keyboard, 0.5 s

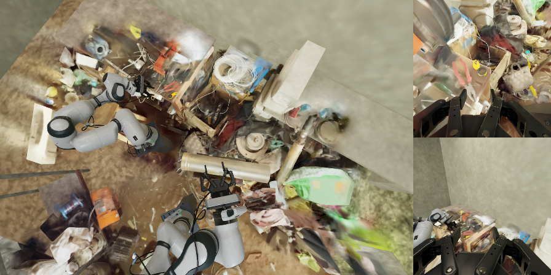R 29 720 -15, -19 25 95, 98 0 20, 70. L -432 1267 555, 62 78 7, -3 11 -99, 54. Camera 1394, 0 99 14, 100 0 0

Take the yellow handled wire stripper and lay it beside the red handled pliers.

R> x1 L> d1 f1
